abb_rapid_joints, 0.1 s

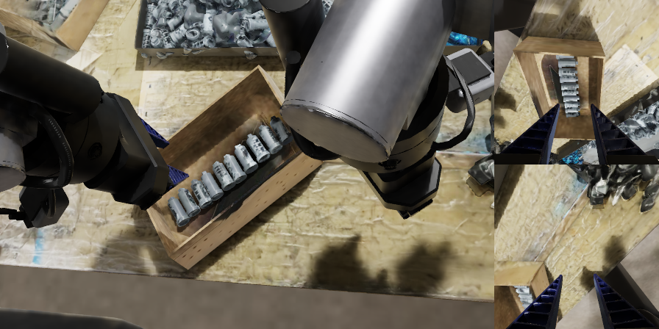R joints -108 -75 77 -118 -113 84 32, 296 -158 105, -1 0 -100, -80 -60 1, 45. L joints 42 155 70 -120 121 56 -109, 314 72 106, 7 -9 -99, 81 59 0, 45. Camera 157 -195 714, 24 27 -93, 7 -96 -26
T_ROB_R: MoveAbsJ [-107.6,-74.8,77.2,-117.9,-113.0,84.5,32.0], vmax, fine, tool0;
T_ROB_R: g_MoveTo 44.7;
T_ROB_L: MoveAbsJ [42.0,155.4,69.8,-120.4,121.0,56.5,-109.0], vmax, fine, tool0;
T_ROB_L: g_MoveTo 44.6;

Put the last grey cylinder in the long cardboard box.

T_ROB_R: g_MoveTo 44.5;
T_ROB_L: MoveAbsJ [41.7,146.9,67.5,-123.0,121.5,62.8,-102.9], vmax, fine, tool0;
T_ROB_L: g_MoveTo 44.4;
